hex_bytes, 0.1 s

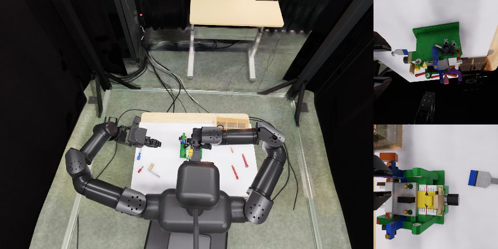R 68 1141 466, 3 96 27, -100 1 7, 19. L -162 1145 458, 88 46 -7, 45 -88 -15, 36. Camera 1337, 1 89 46, 100 -1 0

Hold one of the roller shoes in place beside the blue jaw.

800800800800800800D327FF7EC7EF7E68037E8A87
